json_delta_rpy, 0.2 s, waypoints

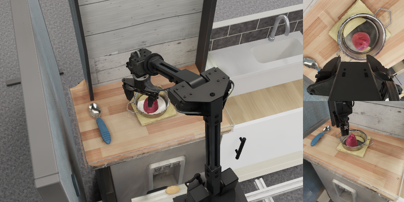R 308 71 76, -1 0 -100, -64 -77 1, 48. Camera -283 225 897, 56 -18 -81, -30 -96 0

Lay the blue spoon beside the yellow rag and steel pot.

{"arm": {"position": {"x": -11.5, "y": 46.9, "z": 3.6}, "rotation": {"roll": 0.0, "pitch": -0.4, "yaw": 18.9}, "grip": 0.80}}
